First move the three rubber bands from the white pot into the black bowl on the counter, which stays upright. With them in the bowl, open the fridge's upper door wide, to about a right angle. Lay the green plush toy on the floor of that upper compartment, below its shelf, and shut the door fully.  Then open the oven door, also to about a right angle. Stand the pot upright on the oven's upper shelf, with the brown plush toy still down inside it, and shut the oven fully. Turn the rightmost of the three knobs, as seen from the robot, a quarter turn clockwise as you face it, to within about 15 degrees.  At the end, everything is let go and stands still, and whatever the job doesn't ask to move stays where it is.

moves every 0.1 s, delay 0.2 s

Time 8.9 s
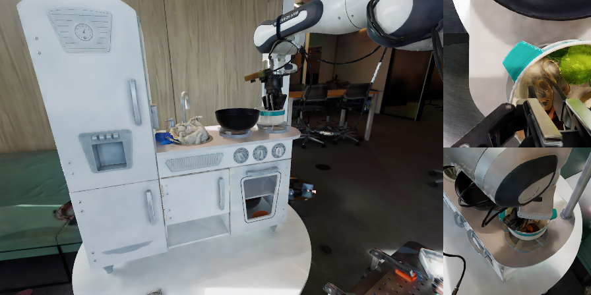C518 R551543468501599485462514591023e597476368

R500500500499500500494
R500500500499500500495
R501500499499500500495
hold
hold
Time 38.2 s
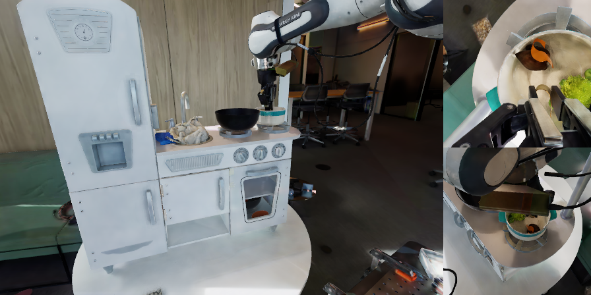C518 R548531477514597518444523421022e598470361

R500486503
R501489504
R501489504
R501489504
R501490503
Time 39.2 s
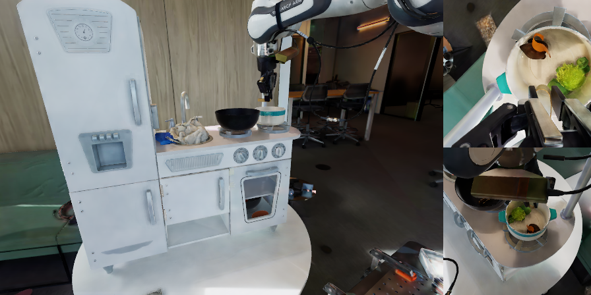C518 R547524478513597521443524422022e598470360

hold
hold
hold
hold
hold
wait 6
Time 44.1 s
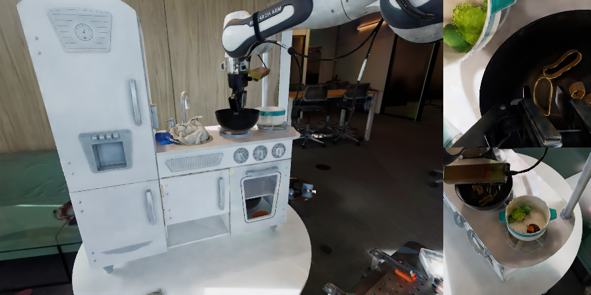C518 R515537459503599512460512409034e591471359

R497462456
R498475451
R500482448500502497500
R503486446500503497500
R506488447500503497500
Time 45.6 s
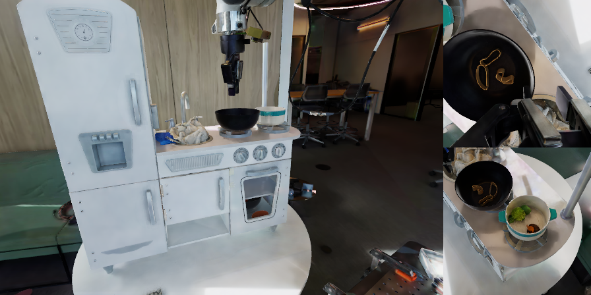C518 R509514430502599511463511408034e595462342

R510499481501504498500
R509500484501504497500
R510500487501504497500
R510501489500503498500
R510501490500503498500
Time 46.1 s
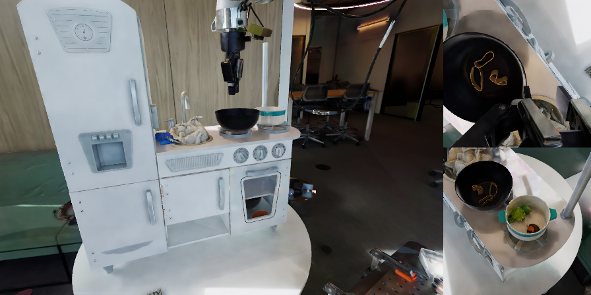C518 R509513427502599511462511408034e596461340

R510502491500503498500
R510501492500503498500
R508500494
R505499497
R502500499
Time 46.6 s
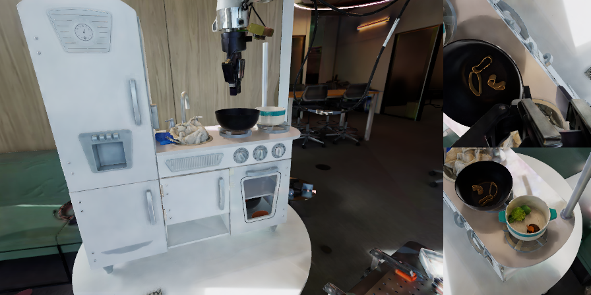C518 R510513425504599511461512409034e597460339

hold
R498501501
R497501501
R497500501
R497500502
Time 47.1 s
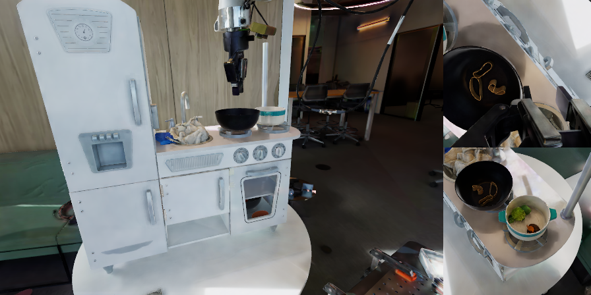C518 R512513424505599511460512409034e598460337

R498500502
R498500502
R498500502
R498500502
R498500503501500500500e499501502
R497500505502502500500e499501501
R497500508505504499500e498501500
R496500512508506499500e498500499
R495499517512509499500e498500498
R494499520516511499500e499499496
R494499522519512499500e499499495
R493498522521513500500e500498493
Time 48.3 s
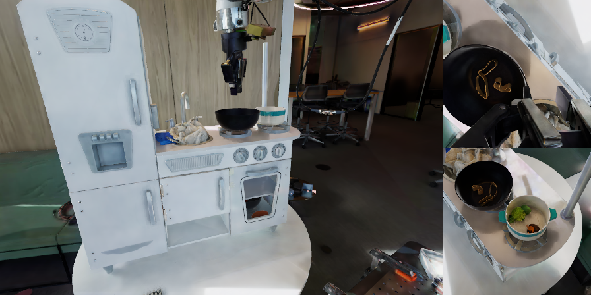C518 R510513427506598518452519414034e597460337

R490497521523513501500e501498491
R487494520525513503500e501497490
R484491517526513505500e502497489
R480488514527512507500e503496487
R477486510528510510500e504496486
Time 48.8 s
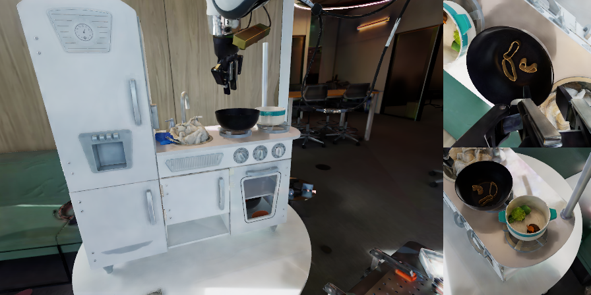C518 R506511435508591540439536430034e596460336

R473484505528508512500e505495485
R469483500528505514500e506495484
R466482493527503516500e507495483
R463483486525500518500e508495483
R461485478522497520500e509494483
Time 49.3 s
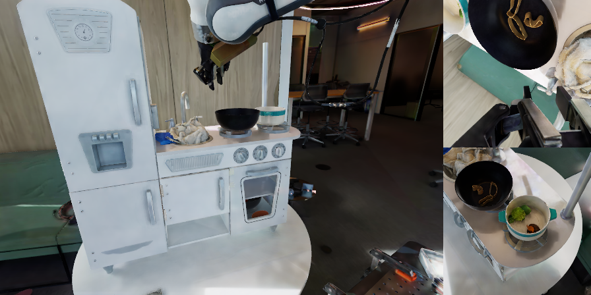C518 R491506439501572569423545454034e595460334

R460488472520494521500e509494483
R460491465517492521500e510495483
R460495458514490520500e510495484
R461498452511488520500e510495484
R463502448508486519500e510495485
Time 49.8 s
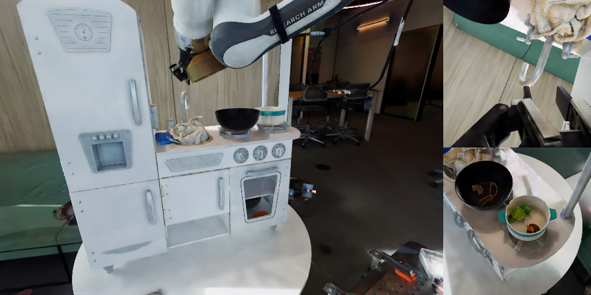C518 R472501430480551584414532460034e595459330

R467506444506485518500e510495485
R471509442503485516500e510495486
R476512442501485514500e510496486
R481514443500486512500e510496487
R485515446499486510500e510496488
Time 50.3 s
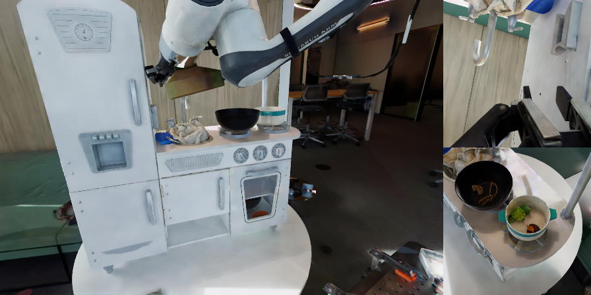C518 R456503411455538580416513447034e596458328

R490515450498487508500e510496489
R494515455498489506500e510497490
R498513462499490504500e509497490
R501510469499492503500e509497491
R504507478500494501500e509497493
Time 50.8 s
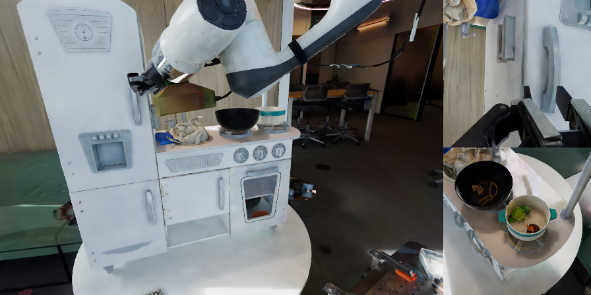C518 R449509395440535572424501435034e596458326

R507504486501496500500e509497493
R508502491501497499500
R508502493501497499500
R508501493501497499500
R508502493502497499500
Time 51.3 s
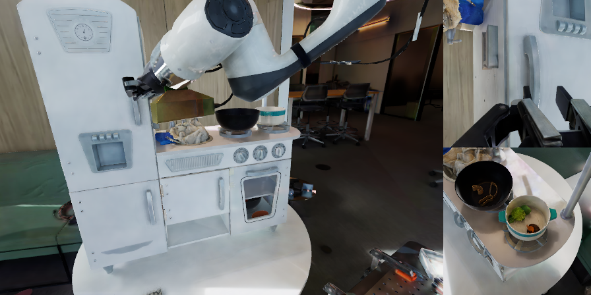C518 R448510391437535569426498433034e597458325

R507501494
R506500496
R503500498
hold
hold
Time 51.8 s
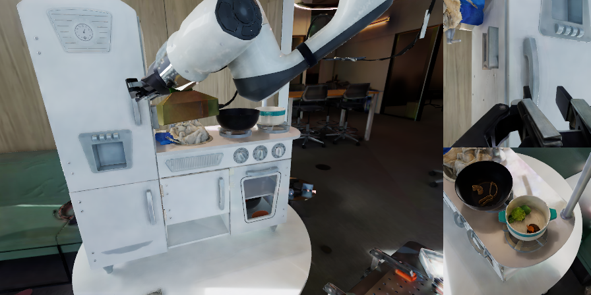C518 R450510389435534568427500431034e598457324

R498501501
R498501501
R498501501
R498501500
R498501500
R498501500
R498501500
R498501500
R488506511
R481510519
R475512525
R477509521
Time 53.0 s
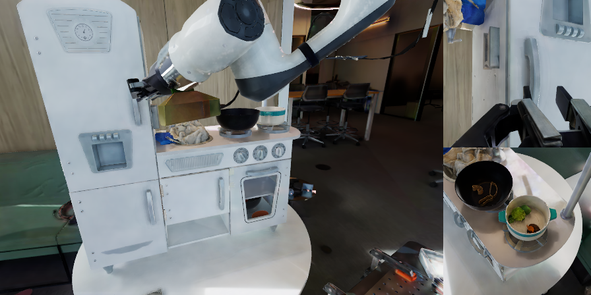C518 R450511390435534568427501431034e597457325

R477507520
R479504517
R481502517
R483501516
R485500514
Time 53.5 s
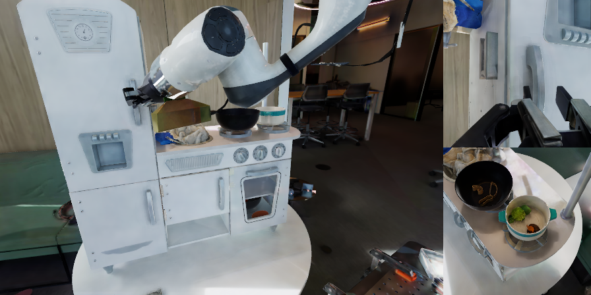C518 R444516396436535568428501431034e591460330

R486500513
R487499512500501501500
R488499512
R488500512
R491499511
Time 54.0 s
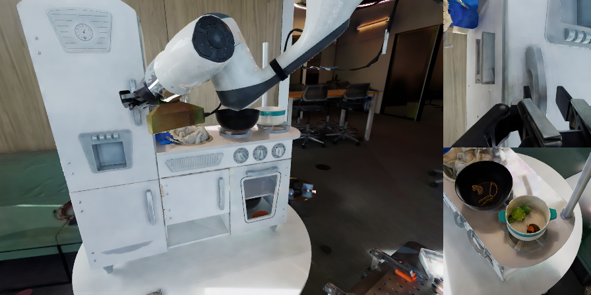C518 R440517399435535568427500431034e588462333

R493498509
R495496507
R496495506
R496495505
R497497505
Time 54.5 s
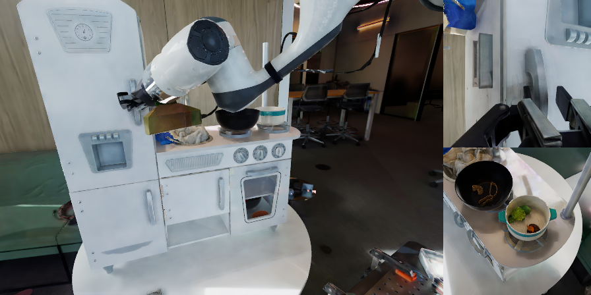C518 R439518400435535568427499431034e586463334

R498499504
R499500503
hold
hold
hold
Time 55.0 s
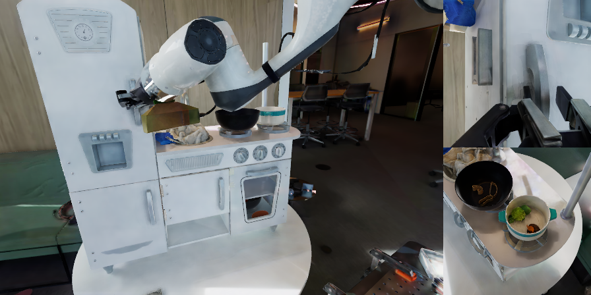C518 R438517402436534568427499432034e585463335

hold
hold
hold
hold
hold
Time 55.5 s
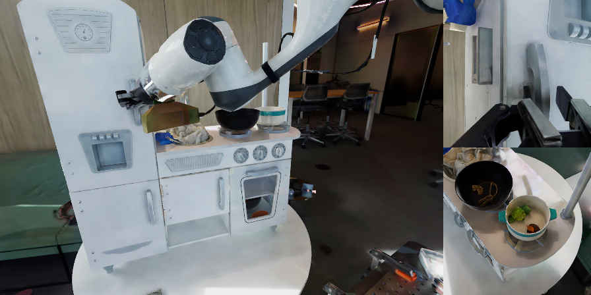C518 R438517402436534569427500432034e585463335

R501500500500500500470
R501500500500500500470
R501500500500500500474
R501500500500500500485
R500500498500500500488
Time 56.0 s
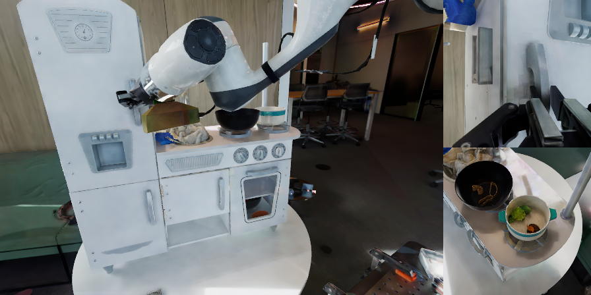C518 R438517402436534569427500432016e585463335

R500500498500500500488
R500500498500500500488
R500500498
R500500498
R500500498
R500500498
R501500488500505500490
R502500478500510500490
R502500469499514500490
R501500462499516500490
R500500460499516500490
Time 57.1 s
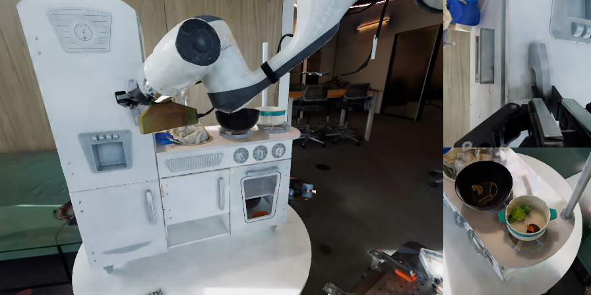C518 R438517399442533574421500438016e585463333

R498500461499516500490
R496500464499516500490
R494500468499517500490
R495500480498512500490
R495500483498512500490
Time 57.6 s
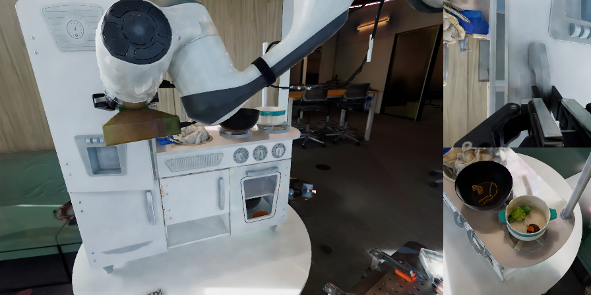C518 R438517385459533585410501456016e581464329

R494500485498511500490
R494500484499512500490
R495500489499509500490
R495500490499508500490
R496500492498507501490
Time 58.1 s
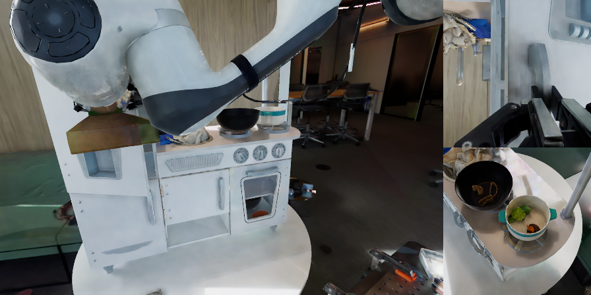C518 R437517378470533589405501467016e574467327

R496500492498508501490
R495500491498508501490
R495500491498508501490
R495500491499508501490
R496500493498507501490
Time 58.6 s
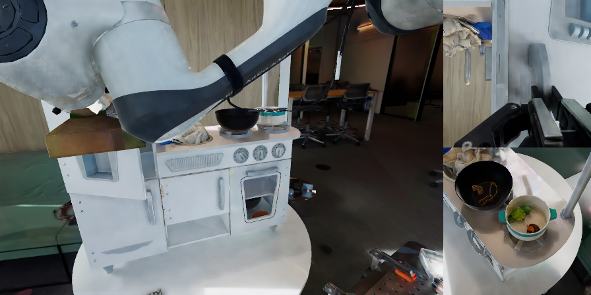C518 R436517375475533591404501473016e570470327

R497500496498505501490
R498500499498504501490
R499500500498503500490
hold
hold
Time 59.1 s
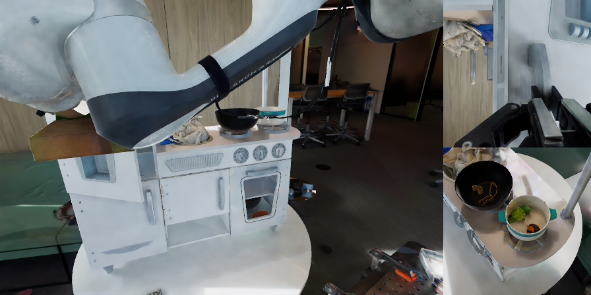C518 R435517373479533592403501477016e566473326

hold
hold
R499500502
R499500502
R499500502
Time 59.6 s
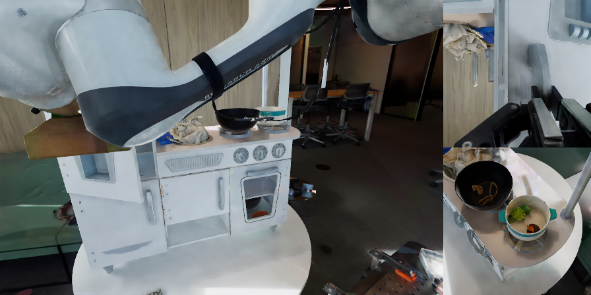C518 R435517372481535592402500480016e566473326

R499500503
R499500503
R499500502
hold
hold
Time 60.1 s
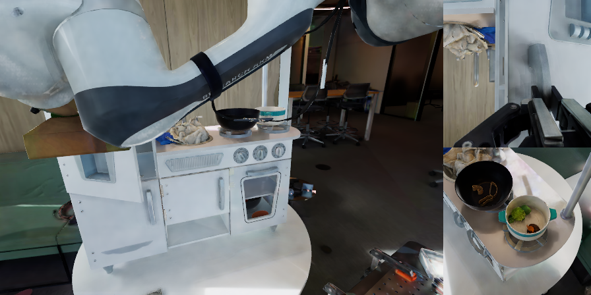C518 R435517373482535592402500480016e565473326

hold
R498500500501499500515
R498500500501499500515
R498500500501499500515
R498500499500499501505
R498500498
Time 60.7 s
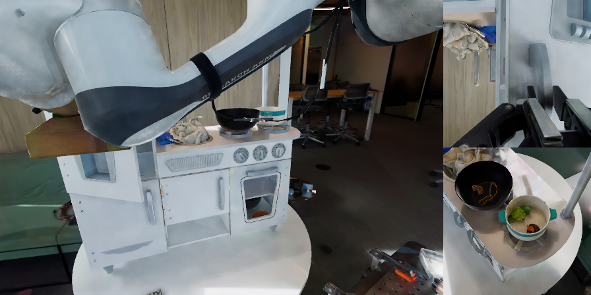C518 R435517374482535592402501480031e565473326

R499500497
R500499498
hold
hold
hold
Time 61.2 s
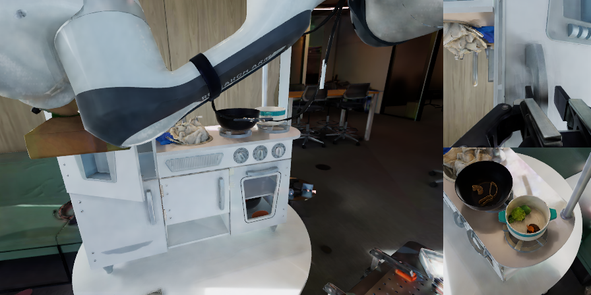C518 R435517373481535592402501479030e565474326

hold
R506499485500499501540
R510497471500497500540
R514496462500497500540
R521509467500493500536
R527523478499490499526
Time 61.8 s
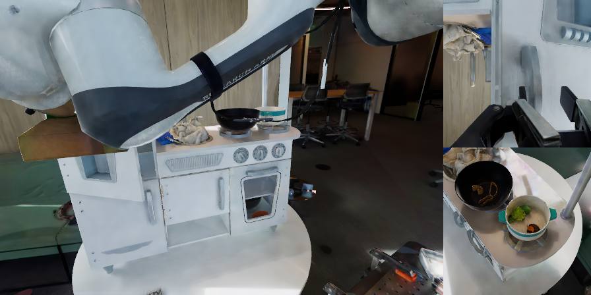C518 R434517367478535591403500476053e567472325

R532537487499487499516
R530530497499491499507
R531532503499489499500
R530533505499486499500
R529533505499485499500
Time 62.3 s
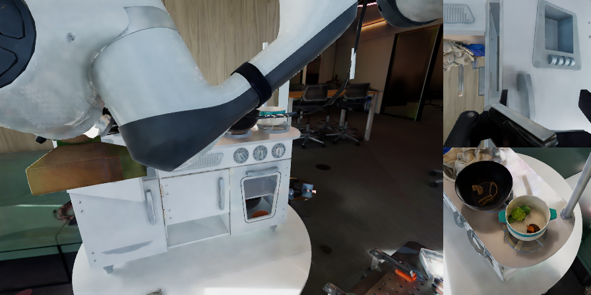C518 R438526360467537587406500465080e573468323

R529533517498483499500
R527531527498482499500
R523523528498485499500
R521523533498484498500
R517523533498482498500
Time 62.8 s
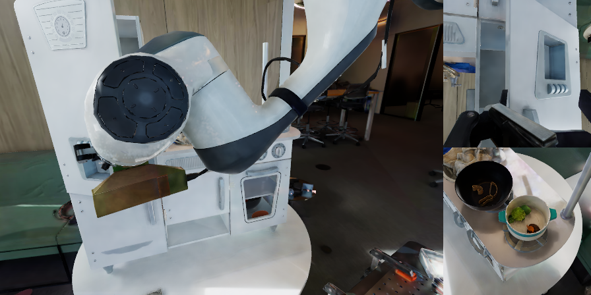C518 R443540365448540576418500443080e582463325

R514519527498485499500
R500514526498486499500
R484507522498485500500
R476503516499487500500
R468502509498487500500
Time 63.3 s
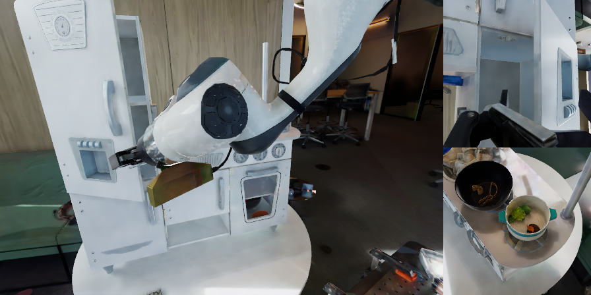C518 R445546375434542563432501427080e585462330

R463503501498487500500
R468503488498488501500
R474503479499490501500
R478502469499493501500
R479500460499493501500
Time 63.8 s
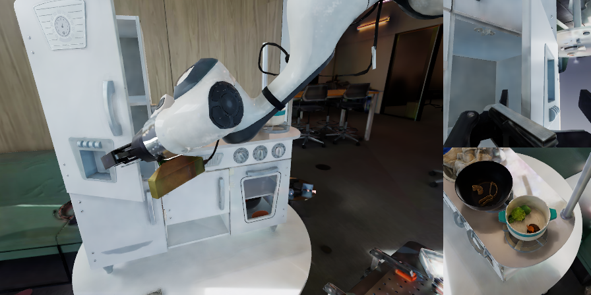C518 R435547374425542551444502417080e581465334

R482498464499495501500
R479498464499496501500
R477499465499497501500
R476500467
R472500467
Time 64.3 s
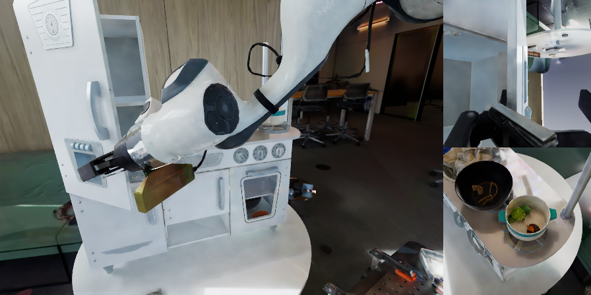C518 R430547361421543545450500413080e578466333

R468501467
R465501466
R472501477
R469502479
R465502481
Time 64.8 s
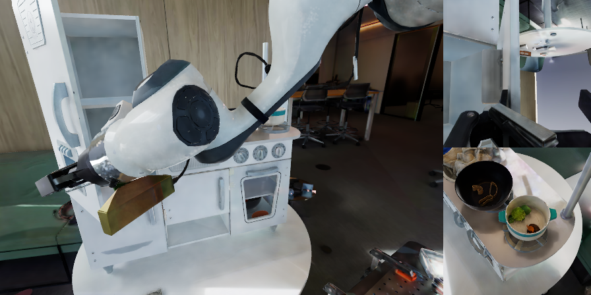C518 R421546345420542543452499412080e572469332

R462501480
R456502478
R453502478501503499500
R458503483500503499500
R458503486500503499500
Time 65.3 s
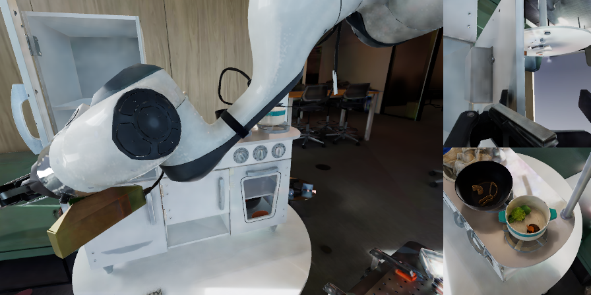C518 R410546336420542543452499412080e565475331

R459503489500503499500
R459502492500503499500
R459502492500504499500
R468503496500503499500
R478503499500503499500
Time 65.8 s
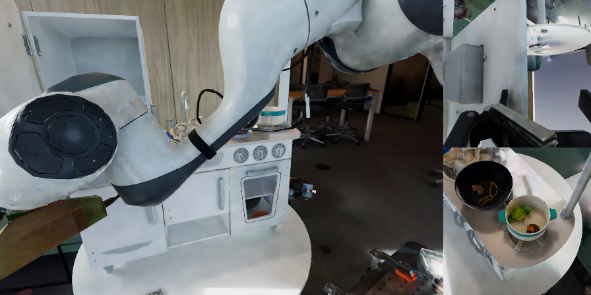C518 R397546330421541545451500413080e556483330

R499496495
R516488490
R528482485
R545473482500503498464
R558466482500503498464
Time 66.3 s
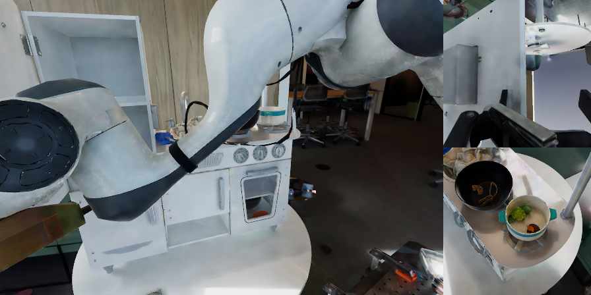C518 R394545326420541544451499413080e554485328

R566456495500504499468
R569450509500504499478
R570448522500505499489
R570448527500504498500
R569450526501502497500
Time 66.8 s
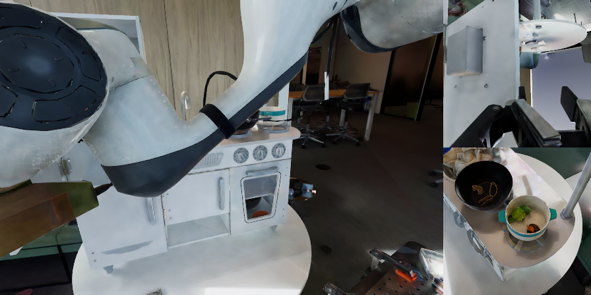C518 R409529321420541545450498413043e567472325

R568451524501502497500
R567451522501501497500
R566452521501501498500
R565452521
R564452522501502498500
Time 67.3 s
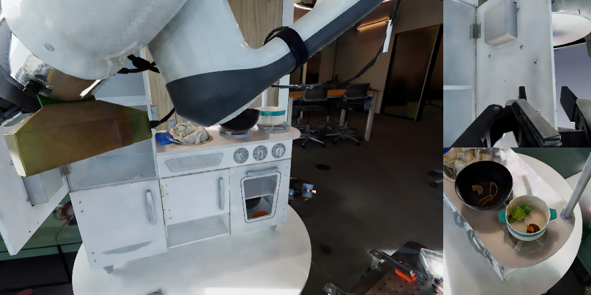C518 R427509328421542545450498413044e589460320

R550468517501502498500
R535483512
R522499507
R513507506
R508507506
